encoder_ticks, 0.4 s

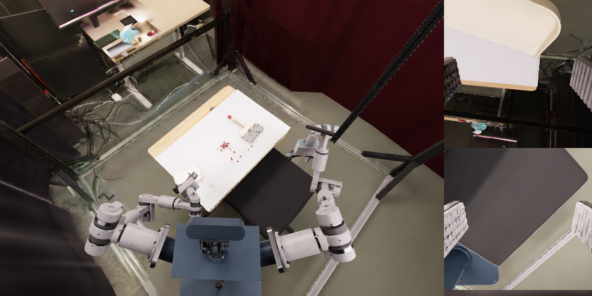R joints -60 80 120 -107 18 141 -1, 459 -417 178, 2 -1 -100, -2 -100 1, 81. L joints 49 103 -23 -106 2 132 53, 355 227 98, 55 35 -76, -66 73 -15, 81. Camera -102 -26 1373, 46 3 -89, 3 -100 -1
1370,2954,3409,835,2252,3650,2033,81,2611,3219,1788,844,2074,3553,2650,81

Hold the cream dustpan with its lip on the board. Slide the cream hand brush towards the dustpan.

1374,2952,3408,838,2252,3651,2032,81,2621,3234,1915,847,2105,3525,2767,81
